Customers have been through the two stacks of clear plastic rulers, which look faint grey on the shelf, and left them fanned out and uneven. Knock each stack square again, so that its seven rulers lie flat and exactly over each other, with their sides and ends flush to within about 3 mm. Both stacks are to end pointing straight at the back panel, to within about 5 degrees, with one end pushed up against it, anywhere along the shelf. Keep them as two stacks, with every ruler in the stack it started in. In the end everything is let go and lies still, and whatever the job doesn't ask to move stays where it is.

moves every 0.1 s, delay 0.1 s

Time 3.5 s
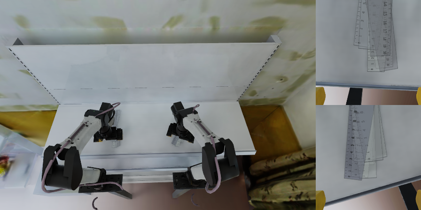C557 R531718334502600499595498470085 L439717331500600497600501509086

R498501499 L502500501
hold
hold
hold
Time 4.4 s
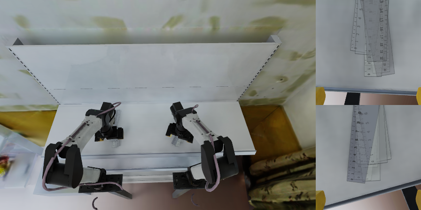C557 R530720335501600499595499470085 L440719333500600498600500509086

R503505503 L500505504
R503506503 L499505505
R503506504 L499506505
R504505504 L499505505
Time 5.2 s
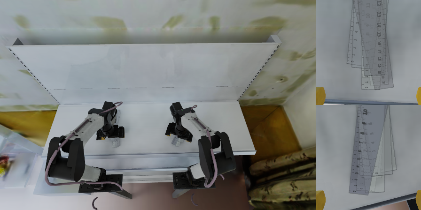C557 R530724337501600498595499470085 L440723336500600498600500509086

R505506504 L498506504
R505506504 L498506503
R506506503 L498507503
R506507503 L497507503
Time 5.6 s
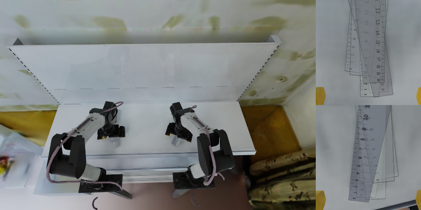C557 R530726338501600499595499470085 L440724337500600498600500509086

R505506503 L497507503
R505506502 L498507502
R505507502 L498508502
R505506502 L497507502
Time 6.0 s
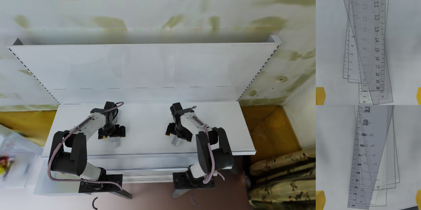C557 R530728339501600499595499470085 L440727338500600498600500509086

R505507502 L497507501
R505507502 L497508502
R505506502 L497507501
R505506501 L497508500
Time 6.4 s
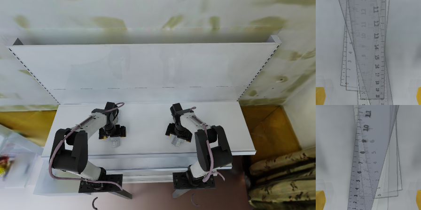C557 R530730339501600498595499470085 L441729339500600498600500509086

R505507502 L497508500
R505507501 L497508500
R505507500 L497508499
R505508500 L497509499
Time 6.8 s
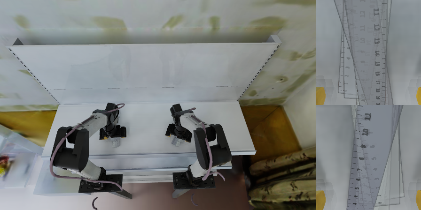C557 R530732340501600499595499470085 L441731339500600498600500509086

R504507500 L497508499
R505508500 L497508499
R504508501 L497509500
R505508500 L497509499
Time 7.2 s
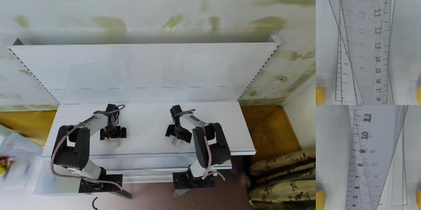C557 R530735340501600499595499470085 L441734339500600498600500509086

R505508500 L497509499
R500500500500500500500 L500500500500500500500
hold
R501499500 L499499500
R501498501 L499498500
R501497501 L499498500
R501496501 L499498501
R501496501 L499498501
R501496501501500500487 L499498501500500500487
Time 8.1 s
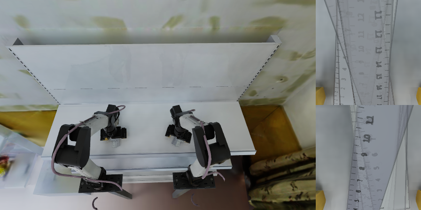C557 R530735340500600499595499470081 L441735339500600498600500509082

R501496502501500500487 L499498500500500500487
R501496501500500500494 L499498501500500500494
R501496501 L499498501
R501496502 L499498501
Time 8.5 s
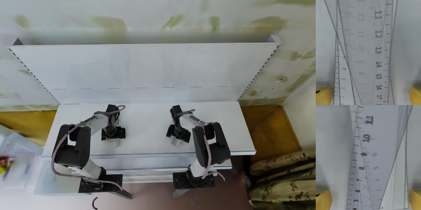C557 R530735340500600499595499470072 L441735339500600498600500509073

R501496502 L499498501
R501500502501500500460 L499502501500500500460
R501501502501500500460 L499503501500500500460
R501501501500500500468 L499503500500500500468
R502501500500500500485 L499503500500500500485
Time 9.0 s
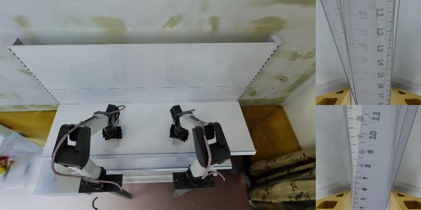C557 R530735340500600499595499470028 L441735339500600498600500509028

R501501500500500500491 L499503500500500500492
R501501500500500500492 L499503500500500500492
R501501500500500500492 L499503499500500500492
R501503509500493500490 L499505507500501500490
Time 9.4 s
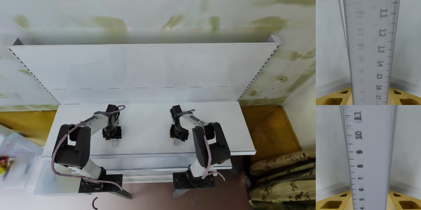C557 R530735340500600499595499470027 L441735339500600498600500509027

R501503518500486500490 L499506515499502500490
R501502525500481499490 L498505522499503500490
R501501525500480499490 L499505523499504500490
R503500522500481499490 L497507519500504500490
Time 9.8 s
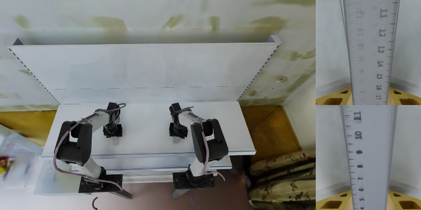C557 R529735345500600499599500483027 L441735344500600498600500508027

R504498516500486499490 L497504513500503500490
R505500514500488499490 L496502511499503500490
R505498514500490499490 L496501511
R504497515501490499490 L496501513
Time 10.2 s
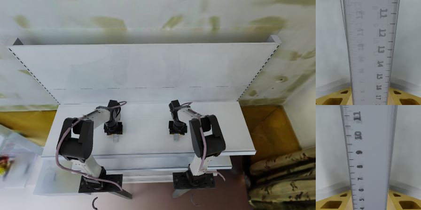C557 R529735348500600498600499495027 L441735347500600498600500505027

R504498515501490499490 L496501512500503500490
R504498516501490499490 L496501512
R505497516501490499490 L496502512
R505497513501493499490 L496502511
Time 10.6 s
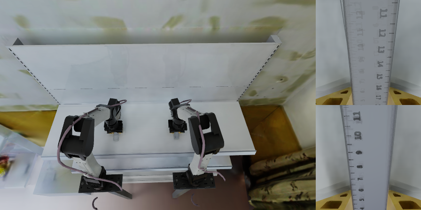C557 R528735351501600498600499503027 L441735349500600497600500504027

R505497510501495499490 L496501508
R504498509 L496501507
R504498508 L496501506
R500500500500500500490 L500500500
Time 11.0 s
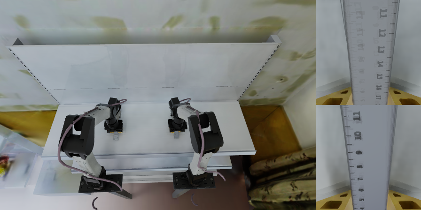C557 R528735351501600498600500506027 L441735350500600497600500503027

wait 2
R502500501
R502500501
R502500501
R502500501
R502500501
hold
R501499501500500500520 L500499500500500500521
R501498500500500500520 L500498500500500500521
R501496499500501500540 L499496498500499500540
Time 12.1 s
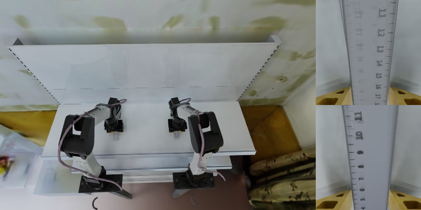C557 R528735351500600498600500506045 L441735350501600497600500503046

R501494497500502500540 L499494497500498500540
R501491496501507500533 L499491496501492500533
R501488496502513501514 L499489496502487499514
R501487497503515502500 L498488497502485498500
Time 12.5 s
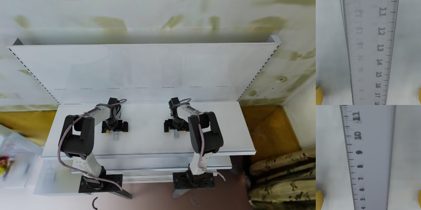C557 R528735351500600498600500501092 L441734349501600498600499507093

R501486496503517503500 L498487496502482498500
R502486495503519503500 L498488494502479497500
R502487495503518503500 L498489494502480498500
R502488495503520503500 L498490494502480498500
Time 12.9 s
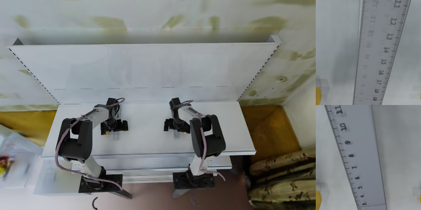C557 R528732350499600501599501486092 L441731348503600500598497522093

R502489494503521504500 L497491494502479497500
R502490494502519504500 L497491494502480497500
R502490494502520504500 L497491493503479497500
R501490494503521504500 L498492493503479498500
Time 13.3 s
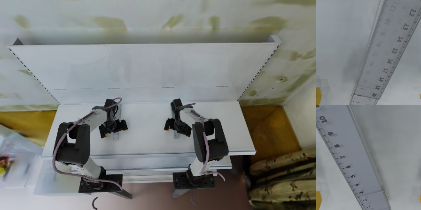C557 R529731347497600502594504466092 L441730345505600502592495539093

R501491494503519504500 L498493494503480498500
R501491495504520504500 L498493496503479497500
R501491496504521504500 L498493495503477497500
R501492497504520504500 L498493496503479497500
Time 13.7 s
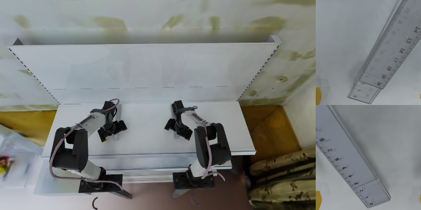C557 R530730345496600504587506451092 L441729342506600504584493553093

R500492497504521504500 L499494496504477497500
R500493496504523504500 L499495496504475497500
R500494497503519503500 L499495496503479498500
R499494498504520504500 L499496497503478497500
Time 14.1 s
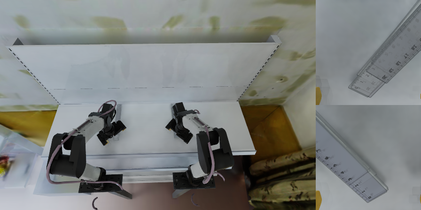C557 R530729343495600508576509435092 L441728341507599508572489568093

R499495497504523504500 L500496497504476497500
R499495496504526504500 L501497495504473497500
R498496497504527504500 L501497496504471496500
R497497498505527504500 L502499497503470496500
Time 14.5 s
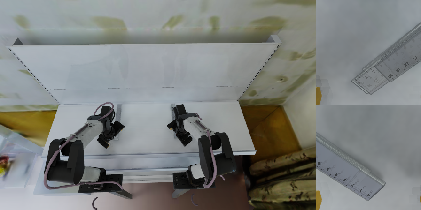C557 R530729342493599512555514418092 L441729339508599514551484584093

R498498497504528504500 L502499497503470496500
R499499498504525503500 L502501498503473497500
R499499499504523502500 L502501499503476498500
R498500500503515500500 L503502500502483500500
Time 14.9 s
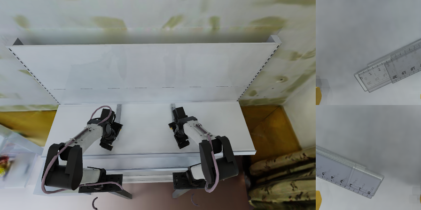C557 R529730341492598516534517408092 L443730338509598517529481594093

R497500501503510499500 L503502500502489501500
R497500501503505499500 L502502501502493502500
R498503500502503498500 L501504500501495502500
R499505500501502498500 L501505501501496503500
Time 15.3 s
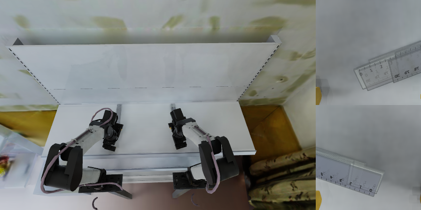C557 R527731341492598518529519406092 L444731338510598519524479595093

R499505501 L500506500500497503500
R501506500 L499508500500497503500
R502507500 L497509499500498503500
R502507499 L497509499499498503500
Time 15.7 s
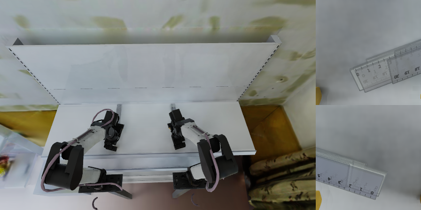C557 R526732342492598518528519406092 L445732339510598520523478595093

R500500500500500500500 L500500500500500500500
hold
R500499500 L500499500
R500498500 L500498500
R500497500
R500496500
R500495500
R500495500
R500495510 L499499510
R500495520 L499500519
R499495527 L499501528
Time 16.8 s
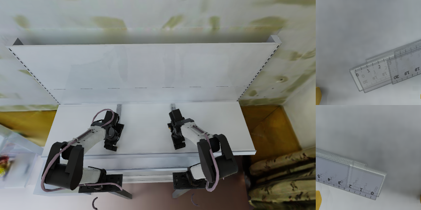C557 R526733343493598517528518406092 L445732340510598519523479595093

R500495532 L498500532501499501500
R500494533503498499500 L497499533
R500494534503498499500 L496499533
R501496535503498499500 L495500535
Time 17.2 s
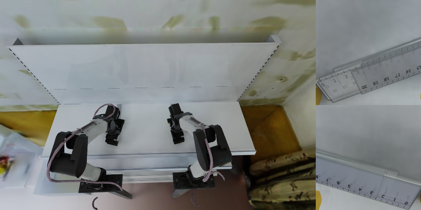C557 R525733351493598516527517405092 L445732348510598518523480595093

R502497536503498499500 L495502536502500502500
R502499526503498499500 L496501527
R502501524503498499500 L496503525
R503500522502498499500 L495502524501499503500
